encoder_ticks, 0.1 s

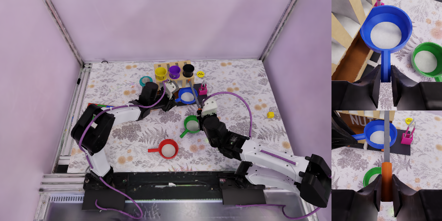R joints 54 55 29 4 39 9, 258 -130 184, 94 19 -29, 23 -97 10, 18. L joints -34 102 56 20 23 11, 367 -13 121, 47 -79 -41, -86 -51 0, 16. Camera -180 15 967, 50 2 -86, 0 -100 -2
2662,2673,2373,2089,2497,2151,18,1658,3212,2680,2270,2308,2174,16

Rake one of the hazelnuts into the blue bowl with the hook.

2679,2620,2322,2085,2498,2151,0,1658,3212,2680,2270,2308,2174,0
